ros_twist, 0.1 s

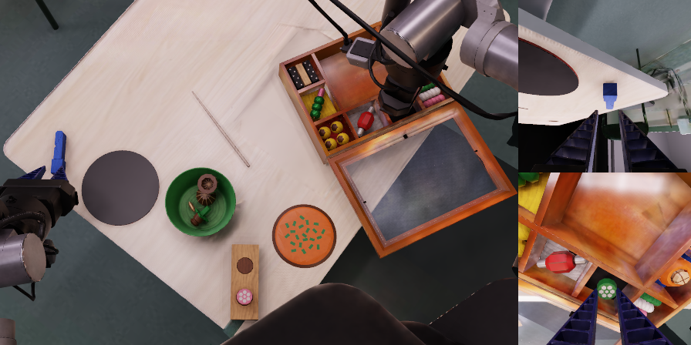R 356 -450 54, -1 -1 -100, 45 -89 0, 25. L 576 125 49, 53 -34 -78, 54 84 1, 29. Camera 136 -16 1105, 23 -14 -96, -54 -84 0

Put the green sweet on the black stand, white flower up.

right_twist: {linear: {x: -0.001, y: -0.003, z: -0.020}, angular: {x: 0.00, y: 0.00, z: 0.00}}
right_gripper: {position: 0.000}
left_twist: {linear: {x: 0.000, y: 0.000, z: 0.000}, angular: {x: 0.00, y: 0.00, z: 0.00}}
left_gripper: {position: 0.029}
